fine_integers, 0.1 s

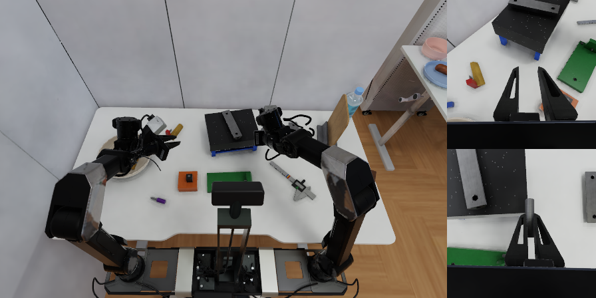R 400 -134 152, 70 8 -71, 11 -99 0, 11. L 358 181 168, 56 -68 -47, -78 -63 -1, 27. Camera -133 22 853, 56 -1 -83, 0 -100 1
40029,-13390,15195,-28613,-1627,-11871,1149,35790,18067,16800,21370,-10235,12931,2714

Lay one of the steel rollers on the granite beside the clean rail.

40791,-10430,16179,-28232,-2168,-12066,0,35809,18072,16809,21370,-10237,12947,2688
